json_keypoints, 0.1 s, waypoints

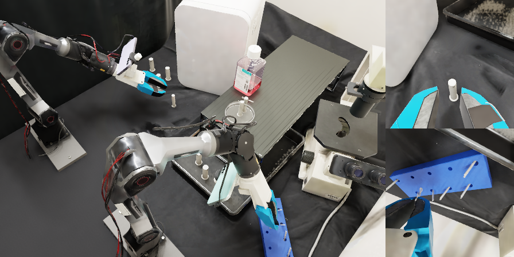R 264 -507 97, 8 -52 -85, 92 36 -13, 2. L 399 106 91, 59 -59 -55, -74 -67 -8, 24. Camera -108 -562 904, 44 44 -79, 71 -71 0
{"right": {"points": [254.2, -444.5, 198.8, 253.8, -510.5, 98.0, 273.8, -502.7, 95.1]}, "left": {"points": [327.6, 176.2, 157.3, 382.2, 90.9, 89.2, 414.9, 120.5, 92.6]}}

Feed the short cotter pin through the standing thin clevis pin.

{"right": {"points": [253.9, -421.8, 206.1, 259.9, -483.1, 102.6, 278.8, -476.4, 101.6]}, "left": {"points": [322.0, 175.0, 159.2, 371.8, 86.1, 90.9, 411.0, 117.5, 97.4]}}
